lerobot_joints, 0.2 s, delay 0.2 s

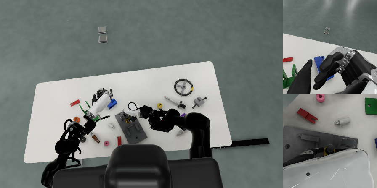R joints 70 -7 -9 72 -76 0 -12, 382 57 75, -30 49 -82, 82 57 4, 18, tips -36 125 220, -31 161 204, -40 120 159, -60 125 150, -80 130 142. L joints -18 25 -70 -105 -144 7 -25, 493 176 248, 82 10 -56, 22 -96 16, 84, tips 35 91 227, 24 193 201, 41 123 159, 61 128 151, 82 135 145. Camera 22 -29 1224, 41 -1 -91, -6 -100 -2
{"right_j1.pos": 69.6, "right_j2.pos": -6.5, "right_j3.pos": -8.5, "right_j4.pos": 72.3, "right_j5.pos": -76.0, "right_j6.pos": 0.0, "right_j7.pos": -11.7, "right_grip.pos": 19, "right_thumb_x.pos": -36.1, "right_thumb_y.pos": 125.3, "right_thumb_z.pos": 219.9, "right_index_x.pos": -31.0, "right_index_y.pos": 160.7, "right_index_z.pos": 204.2, "right_middle_x.pos": -39.5, "right_middle_y.pos": 119.9, "right_middle_z.pos": 158.6, "right_ring_x.pos": -60.0, "right_ring_y.pos": 125.0, "right_ring_z.pos": 150.0, "right_little_x.pos": -80.1, "right_little_y.pos": 129.9, "right_little_z.pos": 142.1, "left_j1.pos": -18.1, "left_j2.pos": 25.4, "left_j3.pos": -69.8, "left_j4.pos": -105.3, "left_j5.pos": -144.4, "left_j6.pos": 6.7, "left_j7.pos": -25.0, "left_grip.pos": 91, "left_thumb_x.pos": 35.1, "left_thumb_y.pos": 90.5, "left_thumb_z.pos": 226.8, "left_index_x.pos": 24.2, "left_index_y.pos": 192.7, "left_index_z.pos": 201.4, "left_middle_x.pos": 41.0, "left_middle_y.pos": 122.7, "left_middle_z.pos": 159.2, "left_ring_x.pos": 61.3, "left_ring_y.pos": 127.8, "left_ring_z.pos": 151.1, "left_little_x.pos": 81.7, "left_little_y.pos": 134.6, "left_little_z.pos": 144.6}

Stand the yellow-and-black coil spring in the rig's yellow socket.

{"right_j1.pos": 68.8, "right_j2.pos": -6.0, "right_j3.pos": -8.9, "right_j4.pos": 71.2, "right_j5.pos": -76.5, "right_j6.pos": -0.5, "right_j7.pos": -11.2, "right_grip.pos": 0, "right_thumb_x.pos": -36.1, "right_thumb_y.pos": 124.7, "right_thumb_z.pos": 220.1, "right_index_x.pos": -31.0, "right_index_y.pos": 160.7, "right_index_z.pos": 204.2, "right_middle_x.pos": -39.5, "right_middle_y.pos": 119.9, "right_middle_z.pos": 158.5, "right_ring_x.pos": -60.0, "right_ring_y.pos": 125.0, "right_ring_z.pos": 150.0, "right_little_x.pos": -80.1, "right_little_y.pos": 129.9, "right_little_z.pos": 142.0, "left_j1.pos": -18.1, "left_j2.pos": 25.4, "left_j3.pos": -69.8, "left_j4.pos": -105.3, "left_j5.pos": -144.4, "left_j6.pos": 6.7, "left_j7.pos": -25.0, "left_grip.pos": 94, "left_thumb_x.pos": 35.1, "left_thumb_y.pos": 90.7, "left_thumb_z.pos": 226.8, "left_index_x.pos": 24.4, "left_index_y.pos": 192.2, "left_index_z.pos": 201.7, "left_middle_x.pos": 41.0, "left_middle_y.pos": 122.7, "left_middle_z.pos": 159.2, "left_ring_x.pos": 61.3, "left_ring_y.pos": 127.8, "left_ring_z.pos": 151.0, "left_little_x.pos": 81.7, "left_little_y.pos": 134.6, "left_little_z.pos": 144.6}
